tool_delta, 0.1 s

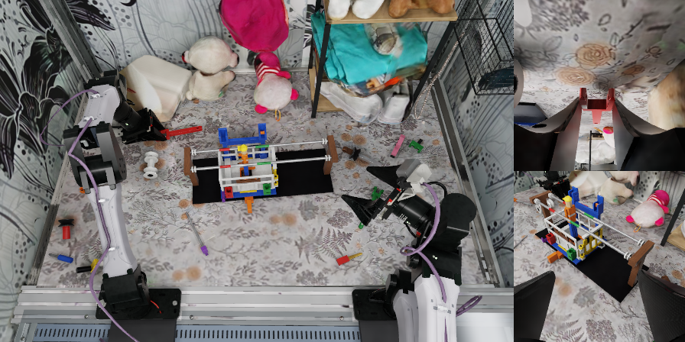R 199 731 373, -73 -1 68, 68 0 73, 89. L -328 936 656, 26 96 6, -21 0 98, 32. Camera 963, -3 87 49, 100 3 0

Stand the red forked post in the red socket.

R500500500500500500501 L481500464494501502468
